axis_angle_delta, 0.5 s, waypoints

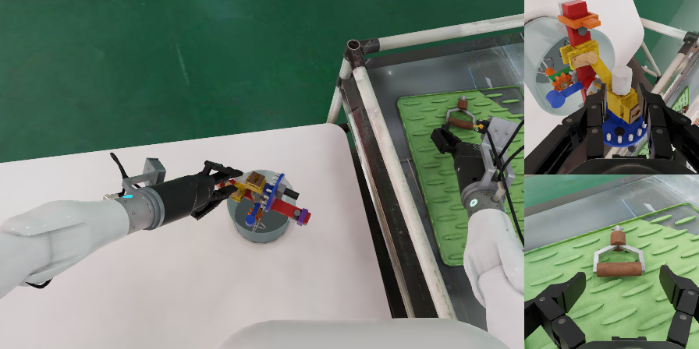R 699 -441 235, 87 -22 -45, -27 -96 -4, 75. L 568 59 233, 50 -52 -69, 65 -30 70, 32. Camera 235 -3 1037, 40 1 -92, 2 -100 0

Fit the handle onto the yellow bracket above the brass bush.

right position: 0.8 0.0 -1.7; rotation: -0.98 0.14 0.15 2.4; gripper: 7.6
left position: 0.0 0.0 0.0; gripper: 3.3
